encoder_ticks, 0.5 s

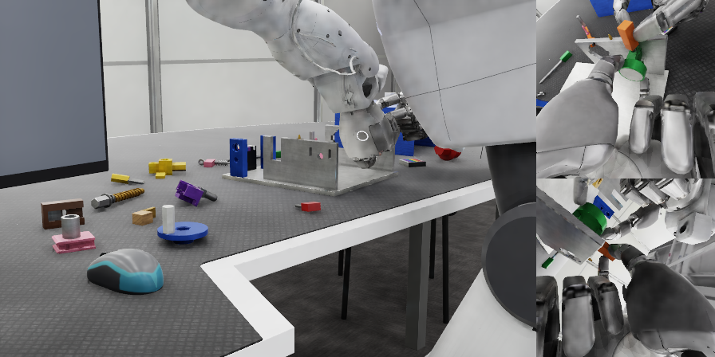R joints -3 -65 43 114 -72 -49 14, 321 -154 109, 45 82 -35, -87 49 2, 9, tips -46 -88 191, -46 -105 193, -28 -79 94, -8 -80 88, 11 -86 81. L joints 79 -25 -23 102 79 -39 4, 316 -125 69, 36 -91 -20, -53 -2 -84, 37, tips -51 77 191, -51 126 193, -26 85 90, -5 87 85, 13 92 75. Camera -397 926 251, 67 -72 -20, -73 -68 0
2014,1304,2534,3344,1231,1491,2204,9,-46,-88,191,-46,-105,193,-28,-79,94,-8,-80,88,11,-86,81,2946,1766,1789,3212,2948,1608,2094,37,-51,77,191,-51,126,193,-26,85,90,-5,87,85,13,92,75

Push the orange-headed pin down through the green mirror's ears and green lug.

1972,1332,2585,3334,1206,1518,2201,0,-47,-87,192,-46,-105,193,-28,-79,94,-8,-80,88,11,-86,81,2946,1766,1789,3211,2948,1608,2094,24,-51,76,192,-51,126,193,-26,85,90,-5,87,85,13,92,75
